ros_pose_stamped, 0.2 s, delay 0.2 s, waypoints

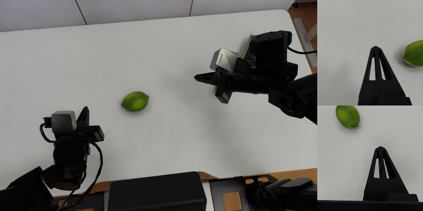R 310 -140 172, 41 74 -54, 90 -41 12, 0. L 268 164 127, 94 -10 -33, -8 -99 6, 0. Camera 66 -7 673, 34 -4 -94, -11 -99 0
right_pose: {position: {x: 0.3103, y: -0.1399, z: 0.1723}, orientation: {x: -0.720, y: -0.500, z: -0.431, w: 0.214}}
right_gripper: {position: 0.0000}
left_pose: {position: {x: 0.2682, y: 0.1638, z: 0.1268}, orientation: {x: 0.817, y: -0.017, z: 0.575, w: 0.047}}
left_gripper: {position: 0.0000}

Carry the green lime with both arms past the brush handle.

right_pose: {position: {x: 0.3411, y: -0.1014, z: 0.1546}, orientation: {x: -0.691, y: -0.546, z: -0.395, w: 0.261}}
left_pose: {position: {x: 0.2648, y: 0.1227, z: 0.1070}, orientation: {x: 0.807, y: -0.009, z: 0.589, w: 0.046}}
